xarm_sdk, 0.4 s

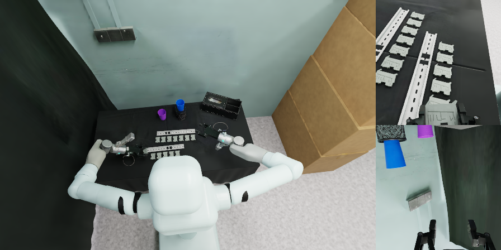R 451 -137 247, 56 82 -9, -82 57 7, 46. L 401 245 90, 5 -83 -56, -96 -19 20, 47. Camera -177 -25 1336, 52 -3 -85, -10 -100 -2
right.set_servo_cartesian([450.6, -136.9, 246.7, 141.5, 83.1, -163.0])
right.set_gripper_position(560)
left.set_servo_cartesian([401.3, 245.0, 89.8, 160.8, -53.4, -63.4])
left.set_gripper_position(567)

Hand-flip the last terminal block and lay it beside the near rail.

right.set_servo_cartesian([459.0, -156.3, 248.8, 145.0, 81.6, -160.6])
right.set_gripper_position(564)
left.set_servo_cartesian([397.4, 258.8, 76.1, 176.3, -46.8, -82.6])
left.set_gripper_position(432)
